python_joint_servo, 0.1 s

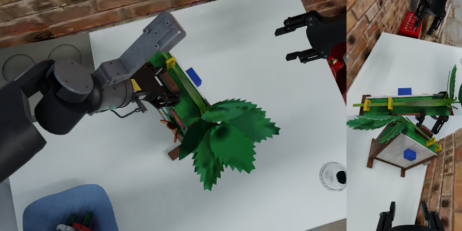R joints 91 76 -106 -76 33 -49 57, 451 -299 240, 23 75 -61, 73 28 62, 48. L joints -86 36 92 -102 -78 45 -10, 442 -57 231, 21 -61 -77, -95 -31 -1, 52. Camera 157 14 980, 28 -8 -96, -28 -96 0
right.servo_j([1.594, 1.323, -1.846, -1.321, 0.569, -0.851, 0.990])
right.gripper.move(0.048)
left.servo_j([-1.496, 0.636, 1.607, -1.773, -1.369, 0.785, -0.172])
left.gripper.move(0.052)

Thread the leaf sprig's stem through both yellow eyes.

right.servo_j([1.572, 1.350, -1.860, -1.296, 0.575, -0.811, 0.950])
right.gripper.move(0.055)
left.servo_j([-1.439, 0.646, 1.544, -1.830, -1.486, 0.835, 0.035])
left.gripper.move(0.035)
